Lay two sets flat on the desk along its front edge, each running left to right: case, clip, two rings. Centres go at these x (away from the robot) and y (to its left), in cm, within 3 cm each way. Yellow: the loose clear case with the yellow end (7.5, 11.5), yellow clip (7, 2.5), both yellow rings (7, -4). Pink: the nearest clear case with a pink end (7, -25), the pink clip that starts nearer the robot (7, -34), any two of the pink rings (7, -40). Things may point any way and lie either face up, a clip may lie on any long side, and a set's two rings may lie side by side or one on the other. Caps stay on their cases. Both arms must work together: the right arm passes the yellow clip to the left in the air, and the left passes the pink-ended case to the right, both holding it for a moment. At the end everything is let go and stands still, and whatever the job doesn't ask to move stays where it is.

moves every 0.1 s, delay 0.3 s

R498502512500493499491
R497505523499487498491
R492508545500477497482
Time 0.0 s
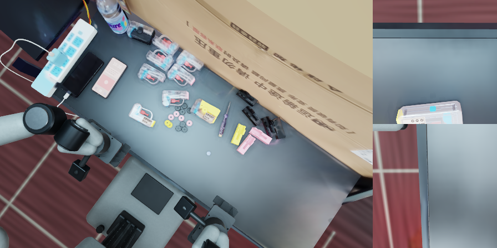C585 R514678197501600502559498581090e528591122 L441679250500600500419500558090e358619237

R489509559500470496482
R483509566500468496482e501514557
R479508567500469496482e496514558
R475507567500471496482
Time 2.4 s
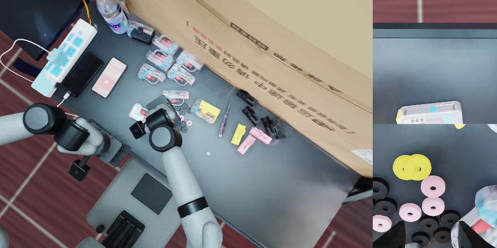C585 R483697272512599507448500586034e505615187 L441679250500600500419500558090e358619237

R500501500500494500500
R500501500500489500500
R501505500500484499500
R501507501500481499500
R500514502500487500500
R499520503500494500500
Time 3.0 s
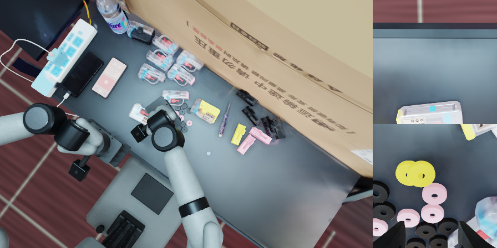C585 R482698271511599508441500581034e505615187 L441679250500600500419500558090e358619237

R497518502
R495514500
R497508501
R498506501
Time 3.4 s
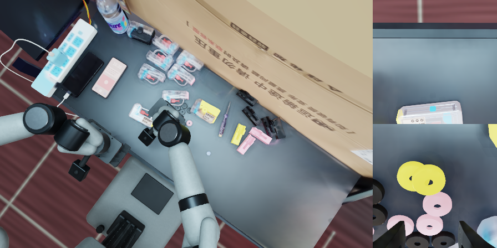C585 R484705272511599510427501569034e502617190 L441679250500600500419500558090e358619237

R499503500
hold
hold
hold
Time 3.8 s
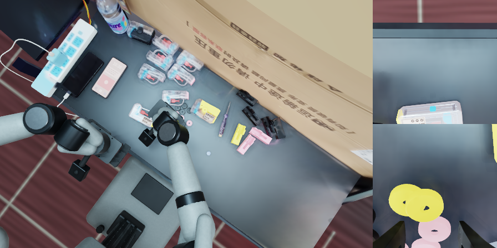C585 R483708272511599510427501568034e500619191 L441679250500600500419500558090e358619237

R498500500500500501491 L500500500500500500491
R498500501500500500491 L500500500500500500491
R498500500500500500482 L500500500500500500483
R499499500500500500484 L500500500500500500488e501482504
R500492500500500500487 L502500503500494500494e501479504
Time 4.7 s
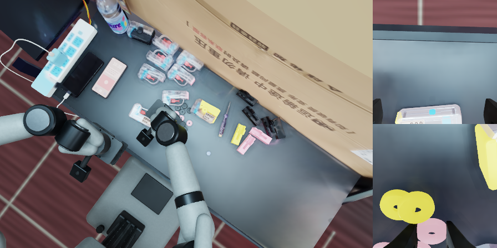C585 R480707272509599510426500567018e501618190 L442679250499600500416500554067e358615237

R552489454500527498490 L508504513499471500500e503490503
R561498442498532498490 L509501517501470499500
R563499440498533498490 L510501520502470499500
R557496443499532499490 L510504515500471500500
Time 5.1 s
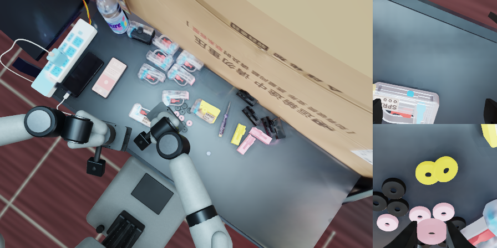C585 R486696265510599510438498579018e511613181 L444681256499600499402499519067e358614238

R555495444499531499490 L511504513500470500500e511505505
R554496444499531499490 L511505513500470499500e514502506
R555497444499532499490 L512500520502471499500
R554497443500532499490 L513498521503471499500
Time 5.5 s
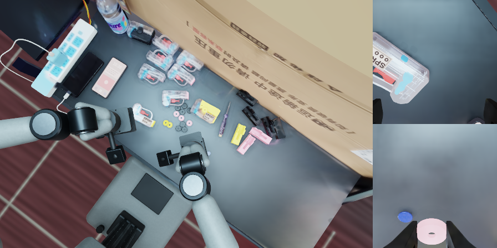C585 R507696242513599503480500598018e524608161 L448682264499600499403499474067e360616238

R552497443500531499490 L511503513500473500500
R549498445499530500490 L510505510500476500500e520500508
R546498448499529500490 L509504512501478500500e520493510
R533510462500521499490 L509503514503482499500
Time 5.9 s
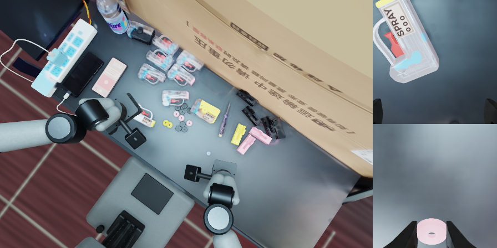C585 R528695221513599497524500597018e529602145 L451682271500600500423500436067e366620240

R522523474500513499490 L510506514503484499500
R506532488499506501490 L506516506502490500500
R500532494 L503520501501496500500e509499502
R498522502 L501516500e505493503
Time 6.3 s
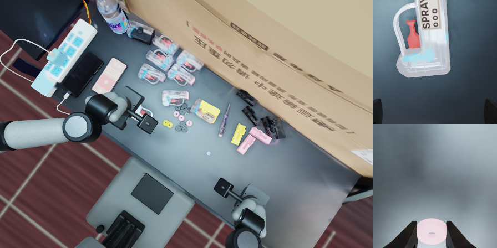C585 R544695205513599493554499584018e530599133 L453684275500600498445499417067e372621243

R499514502 L499510501
R502506502 L501501505503500500500
R502501501 L500501503
R501499502 L500500503
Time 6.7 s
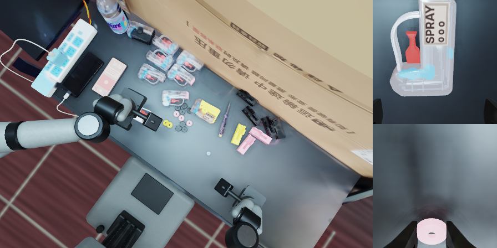C585 R545707201510599490559502581018e530606135 L454692275500600497453497412067e376623243

L500500503
L500500502
L500500502
hold
hold
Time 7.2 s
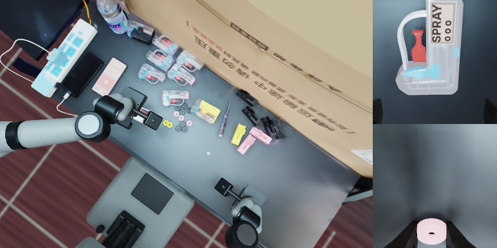C585 R545708201511599491559501581018e530607135 L454692276500600498453499412067e376623244

hold
hold
hold
R501500500500500500514 L494508504
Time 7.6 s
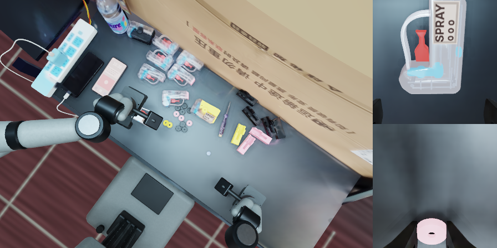C585 R545708201511599491559501581018e530607135 L454692276500600499452500412067e376622244

R501500500500500500514 L489514508
R500493499500500500511 L491524504
R500488499 L495530501
R499481500 L499524498
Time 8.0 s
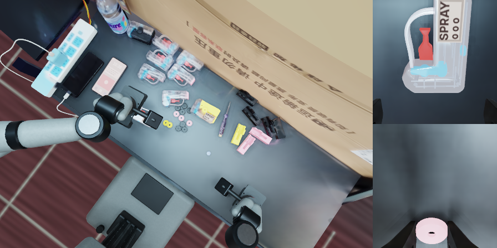C585 R546708202511599491559501581025e530607135 L454693277500600501452501412067e376623243

R501477497 L503515497
R500486496 L503510500
R501495496 L502510501
R499500495 L501510499
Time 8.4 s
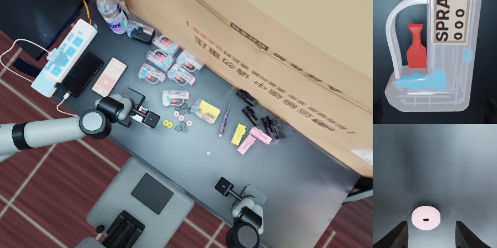C585 R545703203511599492558500582030e530605134 L451703278499600499453499412067e376627242

R498501495 L501509499
R498502495 L502505500
R498502495 L502502500
R499501497
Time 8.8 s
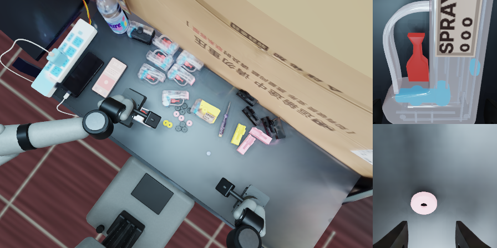C585 R546700203512599493558499582030e530602134 L451706278499600500453500412067e377629241

R500500498
hold
hold
hold
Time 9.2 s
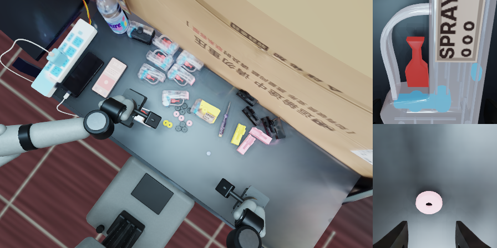C585 R545701202511599492558500581030e530602133 L451707278499600500453500412067e377630241

L501499501
hold
hold
R496492506500498501500 L501500501501500500491
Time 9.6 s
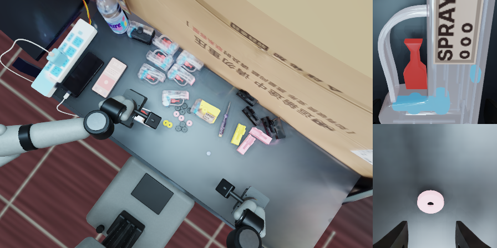C585 R545701202511599491559501581030e530602133 L451707278500600500453499412067e377630241

R492484512501496501500 L501500501501500500491
R479483533502489501500 L501500499500500500482
R468487549502483502500 L499500499500500500482
R458492561502479504500 L499495500500500500482
R457492563502478504500 L499489500500500500491
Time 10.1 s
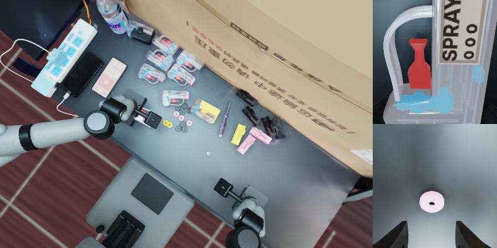C585 R544699203510599491557502582030e530601134 L452707278500600501452501412058e377630241

R461492561502479503500 L495483502500501501491
R460490562502479502500 L490480504500501501491
R459490562502479502500 L476487510499504501490
R458490562502479503500 L463497515499506500490
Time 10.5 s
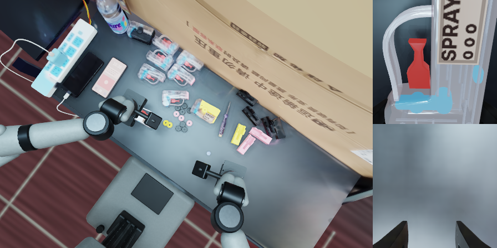C585 R529695222507600493535504594030e530604145 L452706278501600501452501413055e377630241

R460491558502481503500 L457503516500506501490
R462492554502482503500 L458508510499506502490
R466495546502484503500 L474510507499504501490
R470498539502487503500 L483513507500502501490
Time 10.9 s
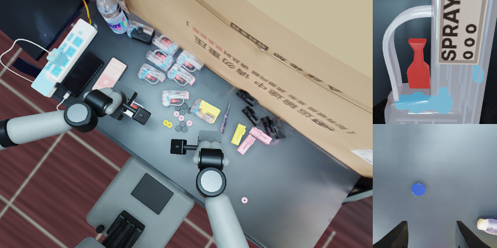C585 R514693245504600496507503600030e525609163 L446700283502600502446502416055e370623241

R480511523501492502500 L491514502
R488521512500496501500 L497512499
R494520505 L500505501
R498515502 L501502500
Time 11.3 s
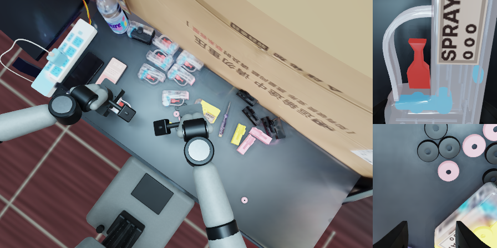C585 R500690265501600500483501599030e516613178 L433705286500600501441500419055e364619239

R499505503
R499501503
R498500503
R499500503
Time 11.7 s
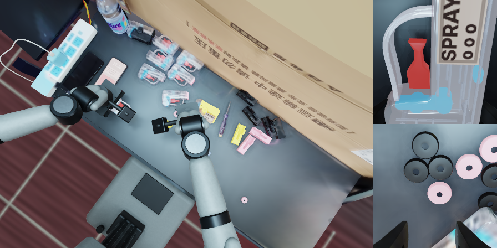C585 R499697266500600498482502598030e512616181 L433707286499600500441500419055e364620239

R499500503
R499500502
hold
hold
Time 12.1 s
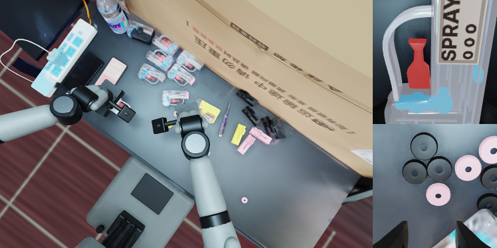C585 R499697266500600499481501598030e512616181 L433707286499600500441500419055e364620239

hold
R500511501 L500492500500500499514
R499522502 L500484500500500500514
R497525500 L500474500500500500511
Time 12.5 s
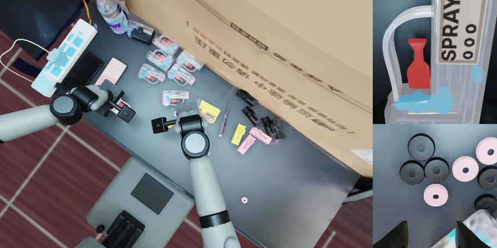C585 R499697266500600499481501598030e512617181 L433707286499600500441500419055e364620239

R496521500 L499468502
R498513501 L497478502
R498510501 L496491502
R499505500 L498499498
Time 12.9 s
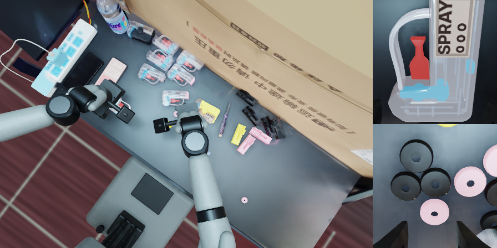C585 R499705267500600499481501598030e509620183 L434701285501600501440501420068e363617239

L498500497
L497500497
L497500497
L498500498
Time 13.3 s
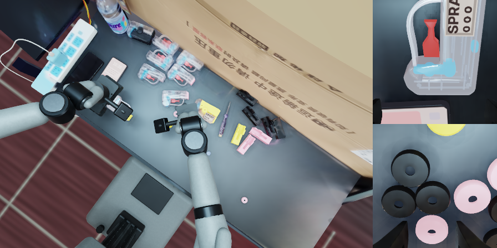C585 R499708267500600499481501598030e508622184 L434697287501600503440503420068e363614240

hold
hold
hold
hold
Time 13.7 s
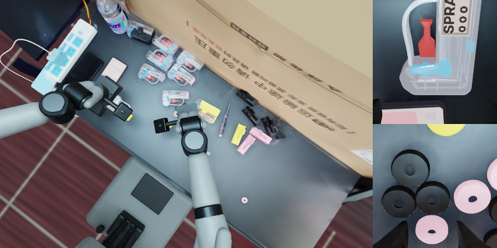C585 R499708267500600499481501598030e508622184 L433697286500600502441501419068e362614240

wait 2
R500500500500500500491 L500500500500500500491
R499500500500500500491 L500500500500500500491
R499500500500500500482 L500500500500500500482
R500500500500500500485 L500500500500500500482
R500493500500500500487 L500500500500500500482
R500487500500500500492 L500500500500500500490
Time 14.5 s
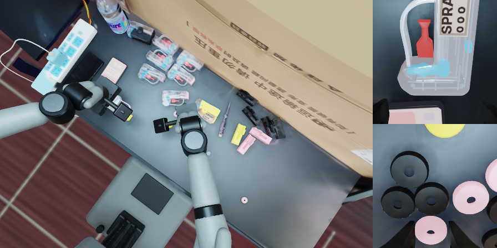C585 R498708267500600499481501598020e508622184 L433697286500600501441501419055e362614240

R505475494500502500492 L509498497
R513467487499505499492 L518497493500501500500
R528476467499512498490 L536494488500504499500
R539488451499518498490 L547492483500505499500
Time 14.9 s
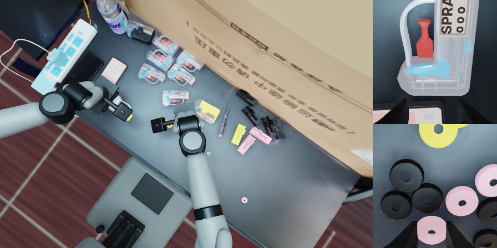C585 R496705267499600500480499598018e510620182 L433697286500600501441500419032e363614240

R548498439498522499490 L555490481501505499500
R551500437498523499490 L556489481501504499500
R547498438499523499490 L555489482501504498500
R544496440500522499490 L553489484501504499500
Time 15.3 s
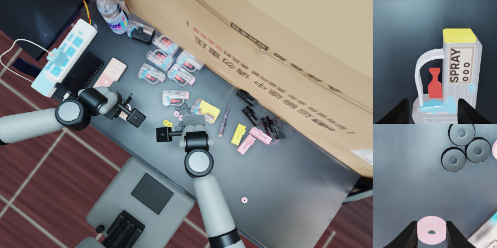C585 R502695257499600501493499600018e519615172 L443696281499600500439499420032e368619241

R544496440499522499490 L547490485501504499500e538499509
R545498438499523500490 L544490486501504499500e536493508
R541499441499521500490 L536496491502503499500
R537501444499519500490 L529503493502503499500
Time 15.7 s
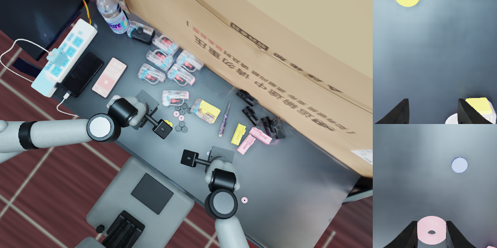C585 R522695231499600501529500596018e529607149 L465692273499600499435499424032e383625245

R525513462499514500490 L516512495
R516526476499509500490 L507518498e509500500
R503533489499504501490 L503515501e506497501
R498532495 L502510500
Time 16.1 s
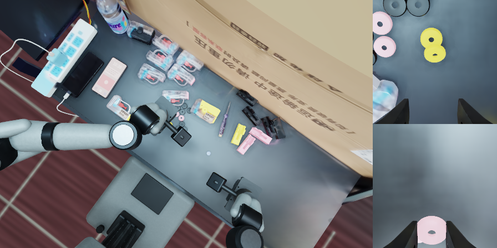C585 R536694212499600500552500586018e531601133 L477691269500600500433500426032e393625246

R496522501 L505501502
R498514502 L505499501
R500506502 L504499501
R501503501 L504499501
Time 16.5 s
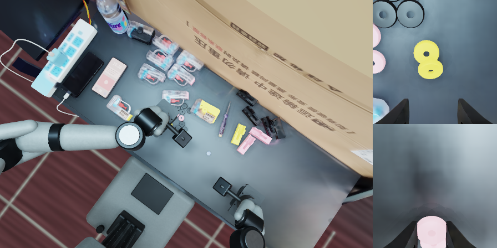C585 R541704205500600499559501580018e531605132 L477697268498600499433498426032e396625246

L504499502
L503499502
hold
hold
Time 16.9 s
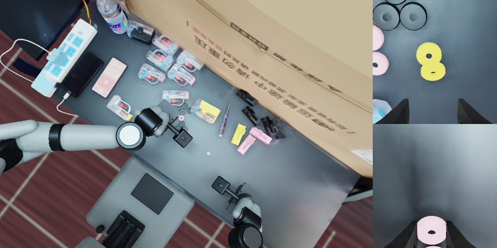C585 R540708205499600499559501581018e531608133 L478697268499600500433499426032e396625246

hold
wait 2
R500500500500500500519 L499507499
R500499500500500500519 L499513498
R500493500500500500514 L499518496
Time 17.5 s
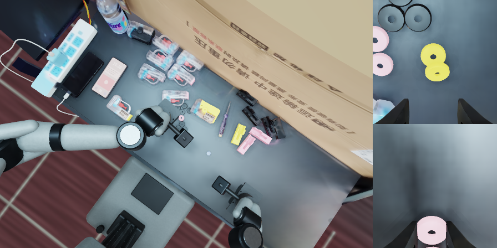C585 R540708205499600499559501581018e531608133 L479697269500600500432500426032e396626246

R500487500 L498522495
R499475506500493499500 L498518496
R503464511500487497500 L499513497
R504467524502477493500 L500509498
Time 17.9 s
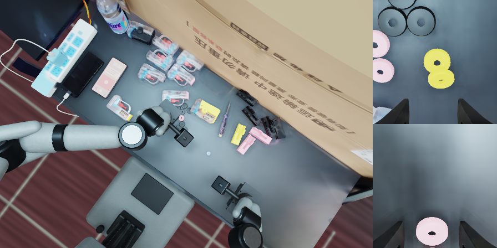C585 R540708205499600499559501581035e531608133 L479700269500600501432501426032e397627246

R504475532503469491500 L499509498
R500485533502466491500 L499509499
R499488534501466492500 L499508499
R500489534501466491500 L499505499
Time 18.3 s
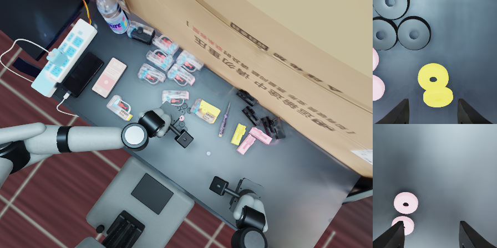C585 R541697211504600502542496591035e531602133 L479705268500600501432501426032e397629245

R501488535502466491500 L500502499
R501486538503466491500
R502486539504466491500
R500487538503466491500 L499502500
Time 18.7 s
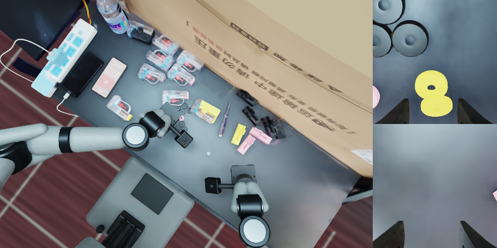C585 R540693224513599509492492599035e531601139 L479707268500600501432500426032e398631244

R499487538503466491500
R499487537503468492500
R498487535503471493500
R498492529502475494500
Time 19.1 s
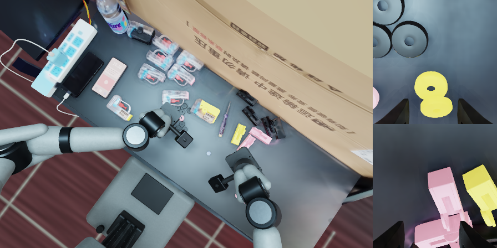C585 R541689238518596521444493583035e530602148 L479708268500600501432500426032e398631244

R498495526502478495500
R498506518501486496500
R498515512501492498500
R497515506501496499500
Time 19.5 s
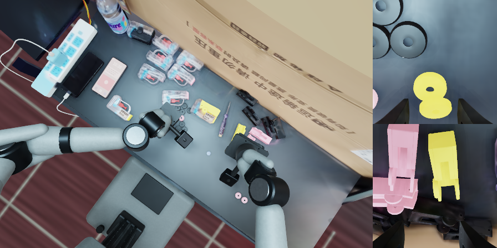C585 R542686251516593532414498551035e527603159 L479708268500600501432500426032e398631244

R498513500
R500505500
hold
hold
